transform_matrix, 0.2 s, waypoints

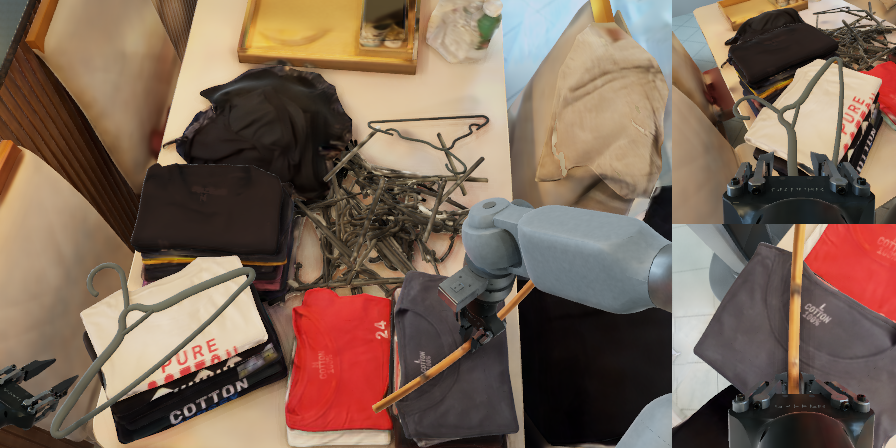R 345 -308 151, -23 5 -97, 91 37 -19, 16. L 449 338 246, 51 -48 -71, -73 -68 -6, 45. Camera 98 -4 1227, 44 -12 -89, -26 -97 0
right matrix: -0.353 0.908 -0.228 0.345 0.927 0.372 0.047 -0.308 0.127 -0.194 -0.973 0.151; gripper: 0.016
left matrix: 0.452 -0.730 0.512 0.449 -0.551 -0.680 -0.483 0.338 0.701 -0.064 -0.710 0.246; gripper: 0.045

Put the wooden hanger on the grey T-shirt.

right matrix: -0.354 0.907 -0.228 0.345 0.926 0.374 0.053 -0.308 0.134 -0.192 -0.972 0.151; gripper: 0.039
left matrix: 0.452 -0.730 0.512 0.449 -0.552 -0.680 -0.483 0.338 0.701 -0.065 -0.710 0.246
